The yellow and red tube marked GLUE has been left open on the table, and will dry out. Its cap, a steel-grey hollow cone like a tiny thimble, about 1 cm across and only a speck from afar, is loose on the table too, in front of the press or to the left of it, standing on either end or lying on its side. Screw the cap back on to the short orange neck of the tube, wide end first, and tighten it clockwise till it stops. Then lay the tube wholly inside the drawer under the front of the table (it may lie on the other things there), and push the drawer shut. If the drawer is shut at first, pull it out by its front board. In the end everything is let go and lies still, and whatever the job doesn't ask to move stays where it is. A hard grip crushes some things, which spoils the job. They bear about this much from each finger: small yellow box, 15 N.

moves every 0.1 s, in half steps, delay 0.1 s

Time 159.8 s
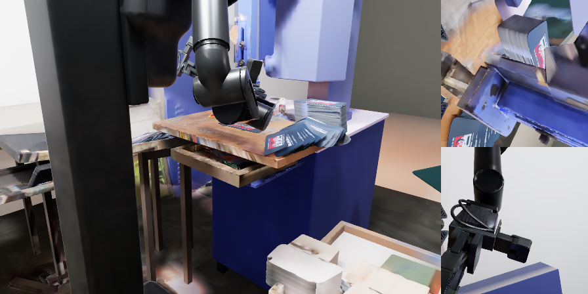C518 R491530573444474579577518561010e498524447 L501543611587538470480472406054e366494606

R506496516503508497490 L516534561499454517500
R505498517503508497490 L511528557500454516500
R503500519500510497490 L502526554502456517500
R502502517500510497490 L497526551502456517500
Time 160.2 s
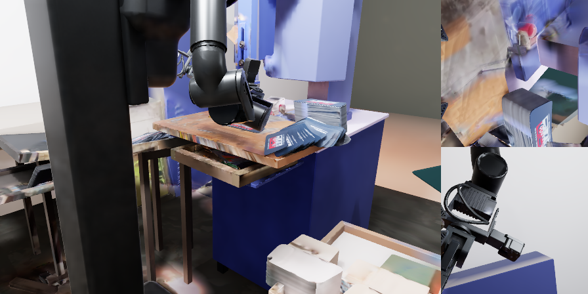C518 R493530576449474582582515556010e496525448 L504551625587550501517472405054e368499603

R499502514499508496490e504500499 L495522552502456514500e519546473
R498504515497508497490e507498496 L495524549502456514500e529554469
R496506514499508496490 L495526549502454514500
R495504515499508496490 L497522548501456513500
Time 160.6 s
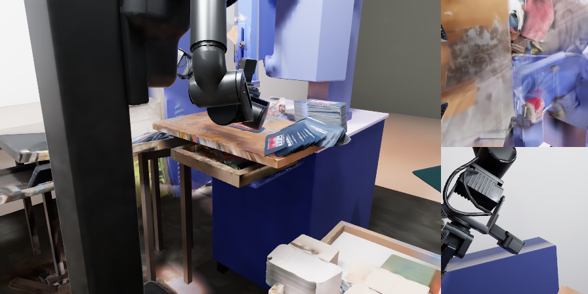C518 R493531580454477586586513550010e495525448 L501557638574560530551480416054e372507599

R498506515497508497490 L497524551499456514500
R498506515499508496490 L498524552500454516500
R498506515498508494490e507500499 L501522552502454514500
R498506515496508495490e510498496 L503522548502456514500
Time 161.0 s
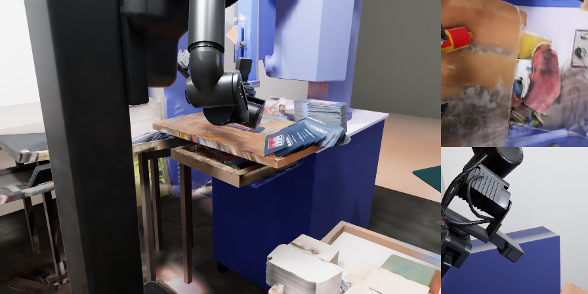C518 R493532583459480589589511544010e494525449 L498563650551567553578489439054e384517594

R495504512499506496490 L503520543502464511500e579536475
R496502511500506497490 L506514534501470507500e571528478
R498502507 L503510524500478506500
R498502504e513498497 L503504516500486503500
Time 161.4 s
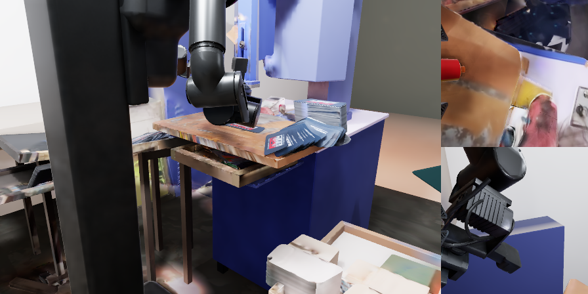C518 R493533586462482591591509540010e494525449 L497567658530570565592497460054e397523590

Re513498497 L502500509501494502500
hold
hold
hold
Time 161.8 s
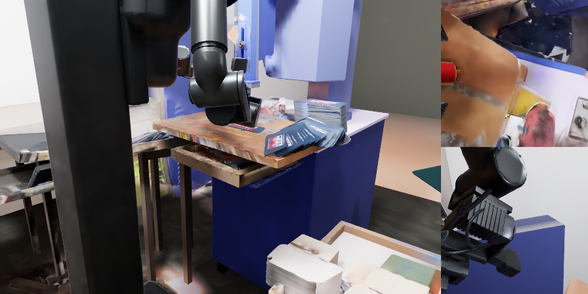C518 R492533586463482591592509539010e495525449 L498568660527570566593498464054e401524590

hold
L505520509498500501500
L508540515497500503500
L506530510
L505524509
L508526512
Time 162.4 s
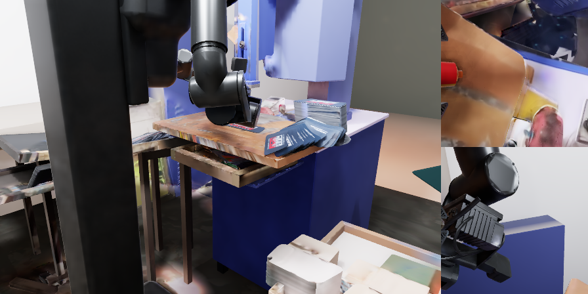C518 R492533586463482591592509539010e495525449 L499573662526571565593499464054e403524590

L505522506
L504518505
L505518506
L502518506
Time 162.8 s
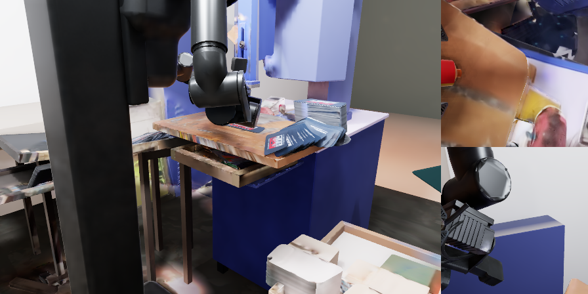C518 R492533586463482591591509539010e495525449 L499578663526571565593499464054e404524590

L504512505
L504510505
L503510503
L503510503
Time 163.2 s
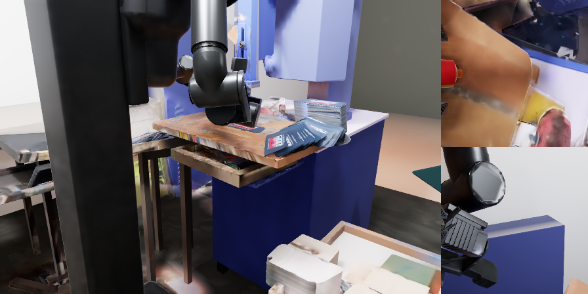C518 R492533586463482591591509539010e495525449 L500580664526571565593499464054e405524590

L503510503
L503506503
L503502500498500501460
L502500499498500501460
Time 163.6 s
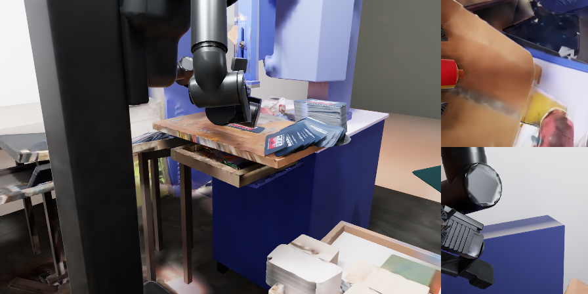C518 R492533586463482591591509539010e495525449 L500582665525571565593499464050e406524590

L502500499500500500460
L500500500500500500472
L500500500500500500472
L500502500500500500472
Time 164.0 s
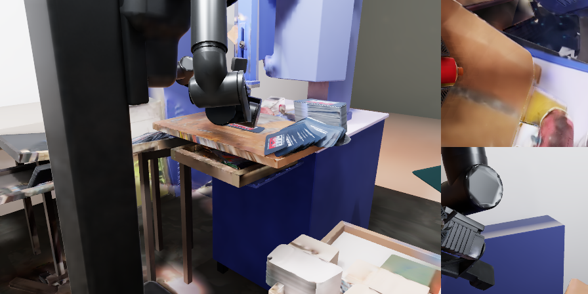C518 R492533586463482591591509539010e495525449 L500582665525571565593500464029e406524590

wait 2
R500500503497502497490 L499488496
R500502506496504493490 L496478490
R501502507495508488490 L495462486502508499490
R501508510494510487490 L494456481504516499490
R501506510494508487490 L498464483510532499490
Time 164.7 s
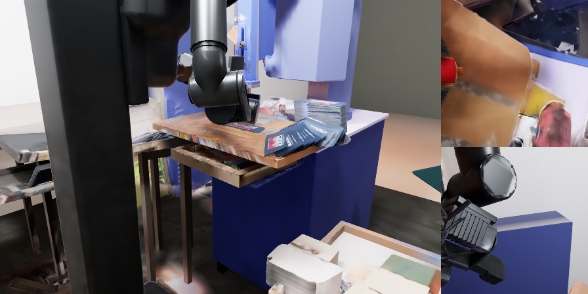C518 R492534588465487593593504536010e495525448 L500577662528571564592499460029e403523591

R501508510492508485490e508496491 L506478479513544499490
R502506511494510484490 L500486482515548502490
R498506510494510484490 L500484482515548502490
R498506510492508485490 L498484483515548502490e444464528
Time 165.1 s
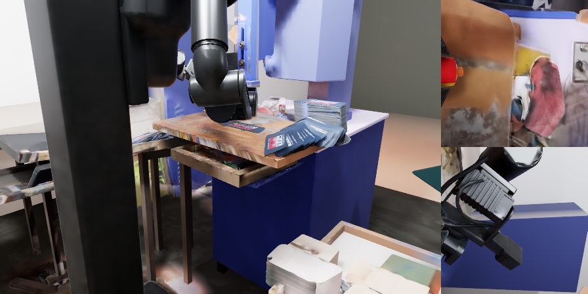C518 R493536590471495595596495529010e496524447 L503572657549565558575502434029e392518596

R498506510492508485490 L501484480515548502490e450462525
R500506506495510486490 L501486477515548502490
R497506500497508484490 L501484480514548501490
R496510495497508484490 L500482482514548501490
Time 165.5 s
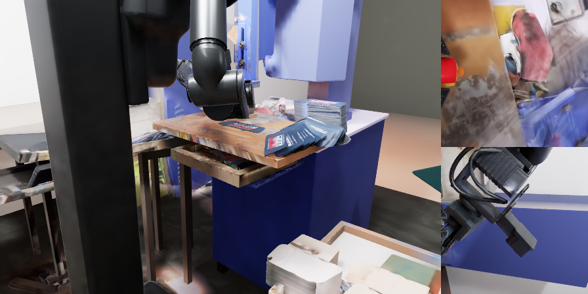C518 R493537592476502597596486524010e494524446 L504569652567560543547510412029e382510602

R498510494497508484490 L501480480517548501490
R495514488497506484490 L497484476517548501490
R497514484500506484490 L495484473514548501490
R494516478500506484490 L491486468514548501490
